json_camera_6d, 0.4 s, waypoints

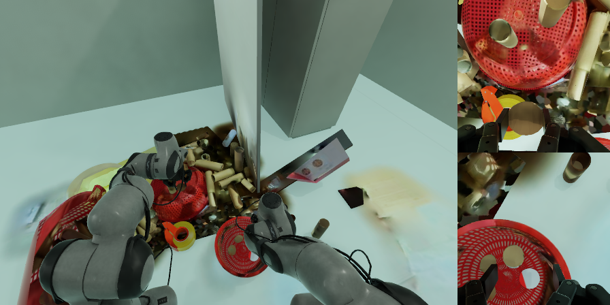R 173 374 1024, 7 59 81, 87 37 -34, 70. L -242 168 1057, 2 66 75, 92 -31 24, 45. Camera 1180, -1 -69 -73
{"right": {"position": [0.173, 0.374, 1.024], "rotation": [0.496, -0.719, 0.486, 0.866, 0.368, -0.339], "gripper": 0.070}, "left": {"position": [-0.242, 0.168, 1.057], "rotation": [-0.390, -0.690, 0.609, 0.921, -0.306, 0.243], "gripper": 0.045}}

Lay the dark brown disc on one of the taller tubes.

{"right": {"position": [0.130, 0.428, 1.087], "rotation": [0.635, -0.588, 0.501, 0.772, 0.463, -0.434], "gripper": 0.070}, "left": {"position": [-0.372, 0.063, 1.118], "rotation": [-0.381, -0.671, 0.636, 0.924, -0.285, 0.253], "gripper": 0.005}}
